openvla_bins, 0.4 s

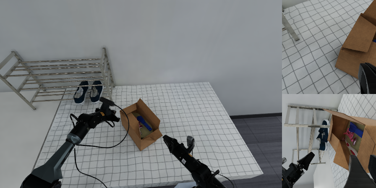R 132 235 719, -54 -43 73, 25 74 63, 21. L -156 107 794, 31 -3 95, 90 34 -29, 0. Camera 926, 1 -67 -74

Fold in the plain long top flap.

135 105 108 134 155 96 0 117 132 117 132 120 117 0
